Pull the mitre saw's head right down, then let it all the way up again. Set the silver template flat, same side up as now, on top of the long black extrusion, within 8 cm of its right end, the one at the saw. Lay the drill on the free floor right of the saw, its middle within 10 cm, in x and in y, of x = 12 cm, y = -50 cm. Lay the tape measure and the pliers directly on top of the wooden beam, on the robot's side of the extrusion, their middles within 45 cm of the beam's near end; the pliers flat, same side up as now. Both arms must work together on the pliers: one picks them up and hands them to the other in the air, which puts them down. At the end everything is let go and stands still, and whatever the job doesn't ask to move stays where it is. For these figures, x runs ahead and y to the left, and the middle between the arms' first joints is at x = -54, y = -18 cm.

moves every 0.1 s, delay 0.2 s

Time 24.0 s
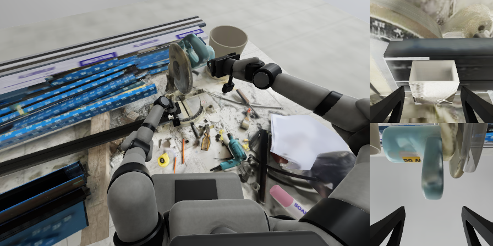C561 R535603385462542583409502458064e603565275 L484707383488595530406500465064e461630292

L501487498
L501476492
L500470487
L498473481496497499500
L495480477492493497500
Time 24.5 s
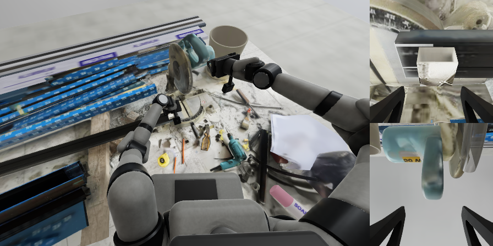C561 R535603385462542583409502458064e603565275 L485699382489594531406501465064e457630290

L493485472489490494505
L493484470488489493505
L492485467487488493505
L493487466486488493500e473486489
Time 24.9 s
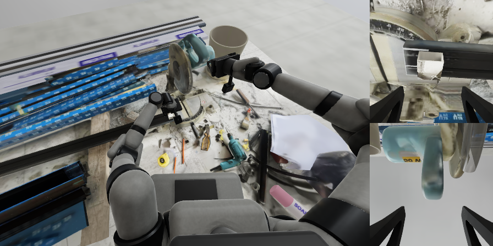C561 R535603385462542583409502458064e603565275 L486690373494598519410503456066e449631285

L493487466486488493505e470479490
L490484467487488494500
L491481471488489494505
L494486473489491495500e478481490
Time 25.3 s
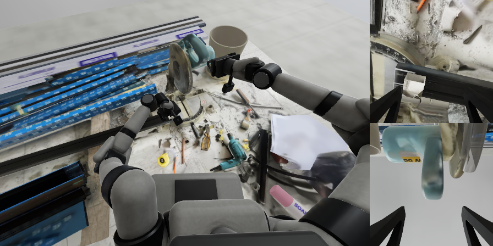C561 R535603385462542583409502458064e603565275 L485684359505600500419504441072e440627280

L494494476490493496500e481477493
L494493482493494497500
L496489489496495497500
L499492488496496497500e490480497
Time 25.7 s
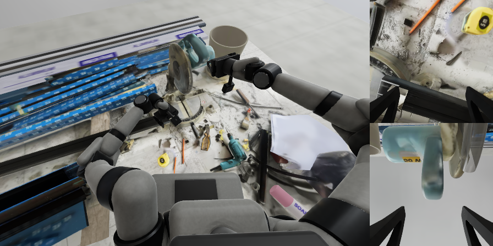C561 R535603385462542583409502458064e603565275 L483679348514598486428500431075e432620276

L498495490496497498500e491476499
L496495494497497499500
L494495498498496500500
L497498496e497484501
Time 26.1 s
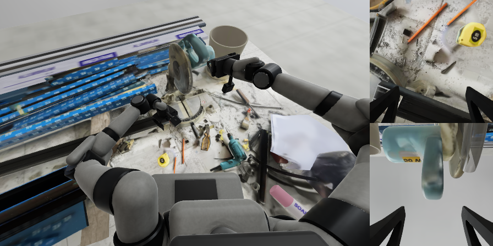C561 R535603385462542583409502458064e603565275 L484677344518597483430500429075e429615275

L499498495498499499500e497481501
L498496497499498499500
L495495499499497500500
L498498495498497499500
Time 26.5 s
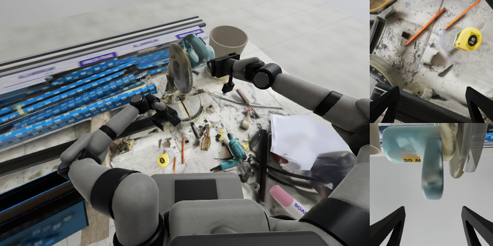C561 R535603385462542583409502458064e603565275 L483676343519596481432499427075e428610275

L501498495e499489501
L500500497e500490501
L498499501
L497498502
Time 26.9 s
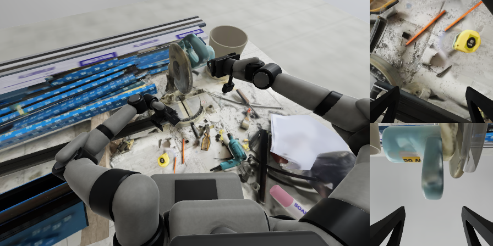C561 R535603385462542583409502458064e603565275 L483676341521596480433499425075e427607275

hold
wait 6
R498517499497502502500e500505504
R495562496490507506500e497518513
R491622485479515509500e493535524
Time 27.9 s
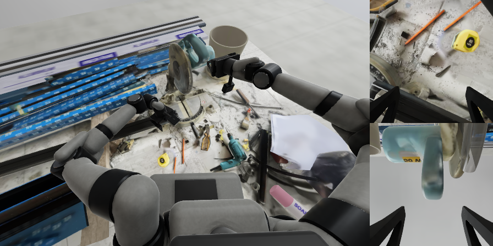C561 R535604385463542583409501458064e602567276 L482675342521596480434499425075e427606275

R491603484481511506500e494530521
R492620467477515504500e491538521
R500640445473525502500e487547522
R496618447476517501500e489539517
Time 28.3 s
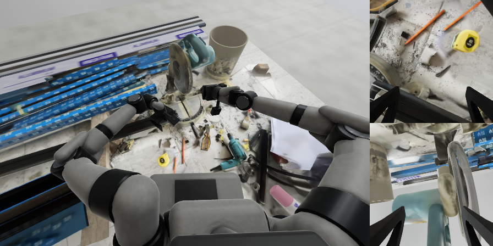C561 R533641379472559576404486475064e600577282 L482675342521596480434499425075e427606275

R499627418471515497500e488546514
R509605415475522492500e484543511
R505580430480514493500e488533508
R503568425480509493500e491532504
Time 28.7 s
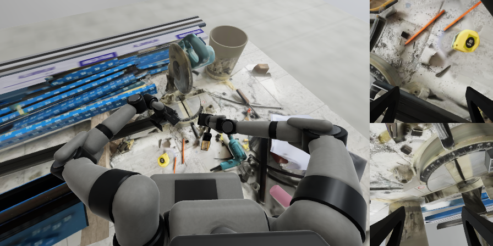C561 R537688357494582557402486510064e596591288 L482675342521596480434499425075e427606275

R504534460490508494500e491518503
R502522473494504496500e494512502
R501511487
R501500502
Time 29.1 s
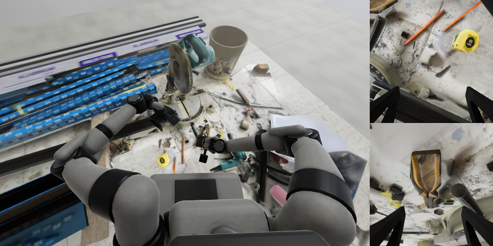C561 R539715329509594534403501525064e592602290 L482675342521596480434499425075e427606275

R501498505
R501498505
R501498505
R501498505
R501498505
R501498504
R501499504
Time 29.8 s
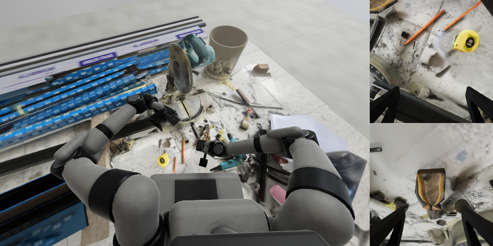C561 R539716328509594534403501525064e592604290 L482675342521596480434499425075e427606275

hold
hold
hold
hold
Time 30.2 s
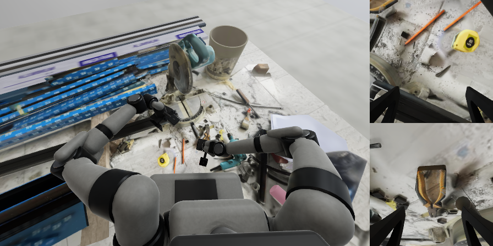C561 R540715329510593534403501526064e592604290 L482675342521596480434499425075e427606275

R501505503500500500505
R502511506500500500505
R503522511500500501512
R501532508498499502510
R499532503498499501507
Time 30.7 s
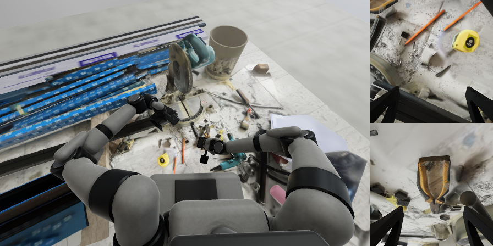C561 R542717334512592536404501527070e591605290 L482675342521596480434499425075e427606275

R496526499
R493523495
R494522495
R495518494
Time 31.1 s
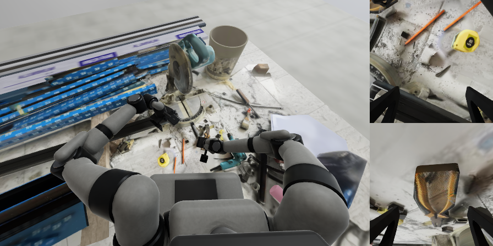C561 R543727337512592536404502528078e588612291 L482675342521596480434499425075e427606275

R494514495
R494510496
R495509496
R496506495499499501460
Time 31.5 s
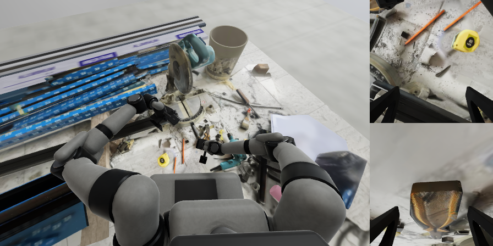C561 R543733337512593536404501528078e586617291 L482675342521596480434499425075e427606275

R495504495499499501460
R495502496499499501460
R495502496499499501460
R495502496499499501460
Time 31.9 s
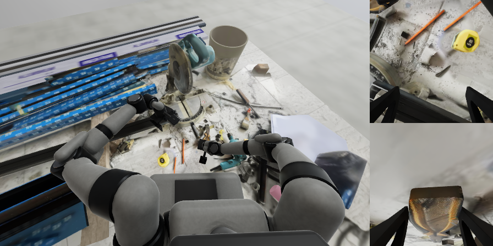C561 R543734337512593536404502528056e585618290 L482675342521596480434499425075e427606275

R495502496499499501460
R496495496
R497489496
R499471497499498501490
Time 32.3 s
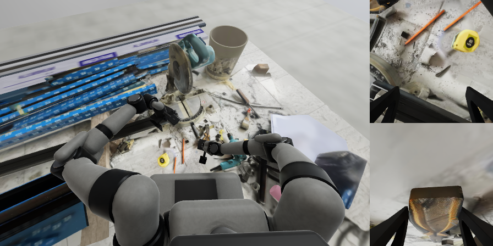C561 R543734337511593536404501527056e586617290 L482675342521596480434499425075e427606275

R505455503500497500490
R506442508502493499490
R505439508502489498490
R495452500502485499490
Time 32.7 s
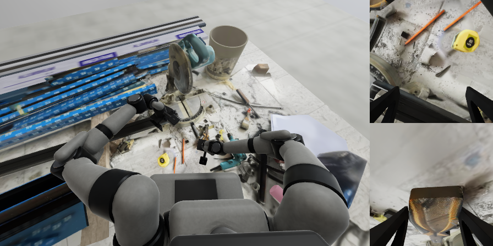C561 R541720335507593535402500522056e590608290 L482675342521596480434499425075e427606275

R489466497504483500490
R483479492504481500490
R479484491504480501490
R476485493504480501490
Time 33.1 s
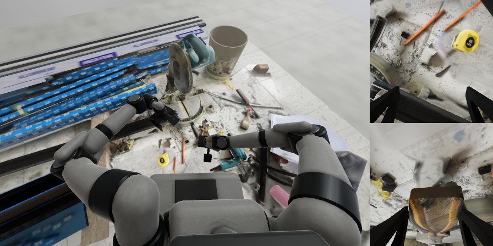C561 R538707333501592538400500502056e592595290 L482675342521596480434499425075e427606275

R473486491504480501490
R471486491504480501490
R472486492504480501490
R472485494504480501490
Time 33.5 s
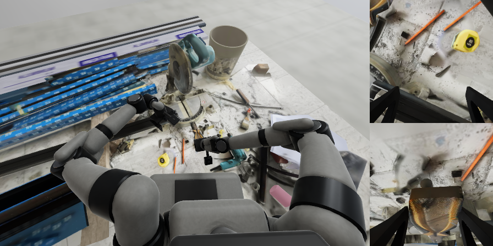C561 R529703329490591541403500476056e590591291 L482675342521596480434499425075e427606275

R471484495505480501490
R468483496504481502490
R468483498502483502490
R474486499501487502490
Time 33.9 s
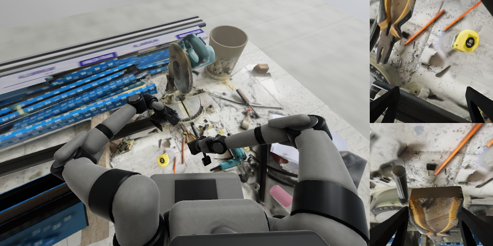C561 R516697326476588541415501448056e585587293 L482675342521596480434499425075e427606275

R477486504502490502490e494496503
R481487505502492502490
R485490504502493502490
R488493502501494501490
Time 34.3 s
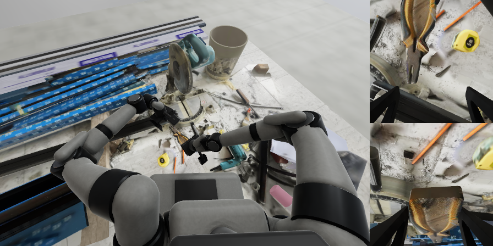C561 R508693324469587538423500436056e582585294 L482675342521596480434499425075e427606275

R490492505501495501490
R491492506502496501490
R494493505
R494494503501498501490
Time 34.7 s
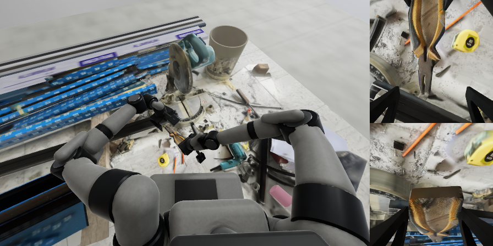C561 R503691325464586536428499431056e580585295 L482675342521596480434499425075e427606275

R493493504501497501490
R492493504501497501490
R493493505501497501490
R495494504
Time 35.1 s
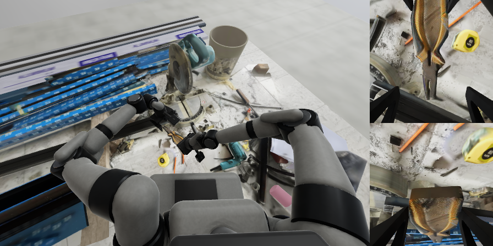C561 R501691325463586535430499429056e579585295 L482675342521596480434499425075e427606275

R497495504
R498496503
R499496503
R499496503
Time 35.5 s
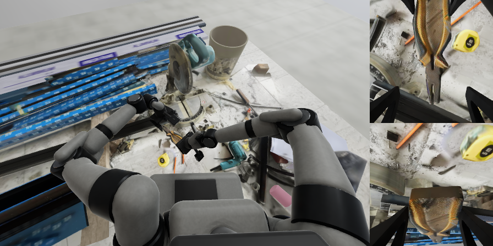C561 R500690325462586534431499427056e579584295 L482675342521596480434499425075e427606275

R499496503
R499496503
R499496503
R499497502
R499498501
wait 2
L502505498
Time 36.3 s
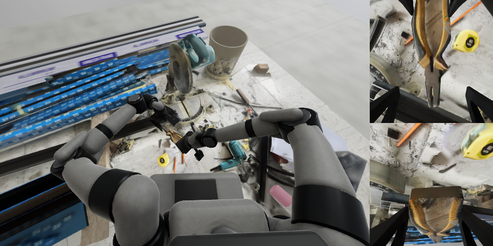C561 R500689325462586535431499427056e579584295 L482675342521596480434499425075e427606275

L503510497
L505519493500499500500
L506525490499498501500
L506522490e502502501
L508516494e503500502
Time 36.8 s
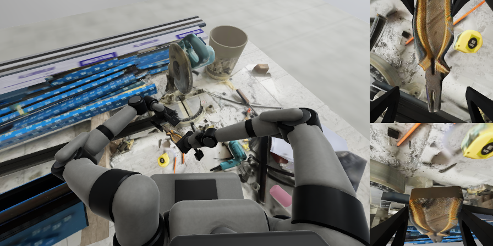C561 R500689325462586535431499427056e579584295 L483681340521596480436498423075e427607275

L506511499
L504509500
L503509498
L503510497
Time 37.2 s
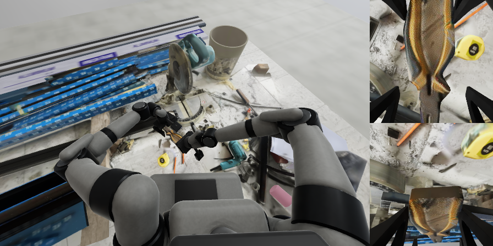C561 R500689325462586535431499427056e579584295 L485685338521596480436499423075e428608275

L502509498
L503508498
L503507498
L503508497
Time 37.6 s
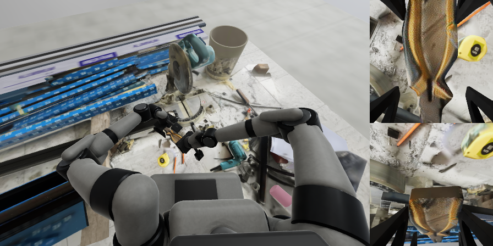C561 R500689325462586535431499427056e579584295 L485688338521596480436498423075e428609275

L502508498
L502507498
L501504499500499500460
L501503499500500500460
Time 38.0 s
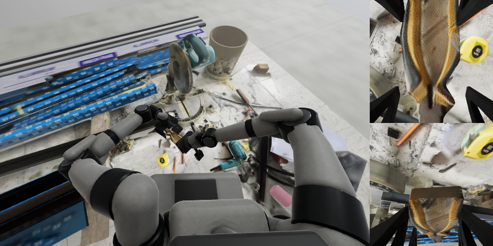C561 R500689325462586535431499427056e579584295 L486690337521596480436498423075e428610275

L501502499500500500460
L501502498500500500460
L501502498500500500460
L501502498500501500460
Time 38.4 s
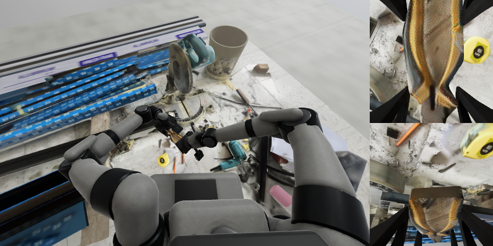C561 R500689325461586535432499427056e579584295 L486690338522596481436499423052e429611275

L502502498
L502502498
L502502498
L502502498
L501502498
L501502498
L500502499
L500502499
L500502499
hold
L500501499
L500502498
L500502499
R500500500500500500521 L499502499
R500501500500500500521 L500502499
R500500500500500500520 L500501499
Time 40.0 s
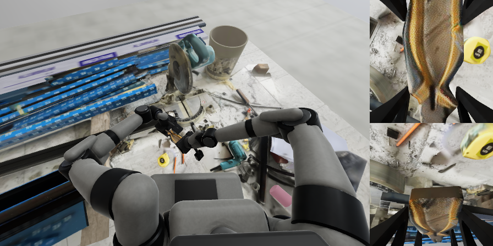C561 R500689325462586535432499427056e579584295 L486690338522596481436499423052e429611275

R501502499
R501502499 L500496502
R501502499 L500496503
R501502499 L501496503
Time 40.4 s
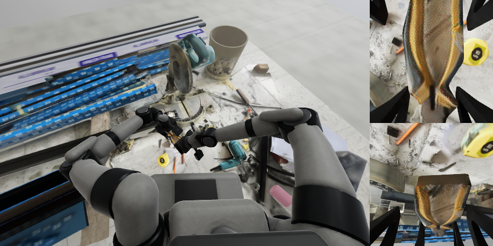C561 R500689326461585535432499427075e579583295 L486692336521596479436498423052e428611275

R504496496 L499495504500498499490
R506491494 L496495504500496499490
R514481491499502499500 L489494505501491499490
R520476487498505499500 L483494506501486499490
R524484490497511498500 L481493505500484498490
R525496494495517497500 L481493504500483498490
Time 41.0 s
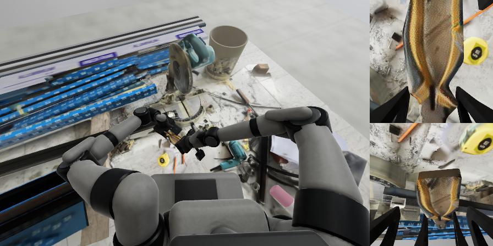C561 R502683324461585535431498428075e581579293 L483692337523596481442498418052e427610273

R522503495493519497505 L482493500501482498490
R519504494493519498505 L482494498501482498490
R518504496494519499505 L482495495500483498490
R518506495493519499500 L482497492500483499490
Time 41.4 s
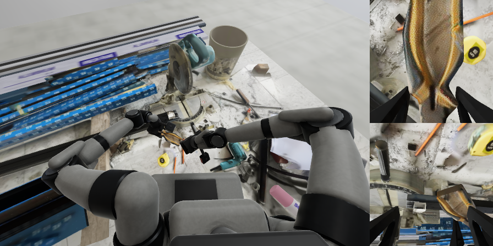C561 R511680323473589537417498445078e587575289 L475691337528595488463499407052e423606268

R518506495493519498500 L483497491500483499490
R517505495493520498500 L484497491501483498490
R517505494493519499500 L483498490501483498490
R518506494493519499500 L482498490500483498490
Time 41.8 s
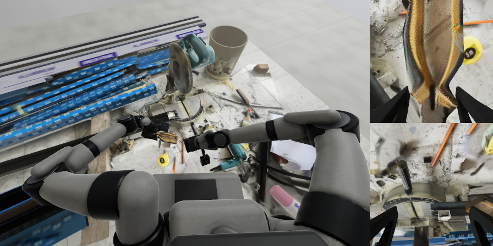C561 R518681323485592536405497469081e590576288 L468691334531595496487500401052e419602262

R519506494493520498506 L482498491500483499490
R518505494493519498506 L483498491500483499490
R517505494493519499505 L484498490500483498490
R518506494494519499500 L483498490500483498490
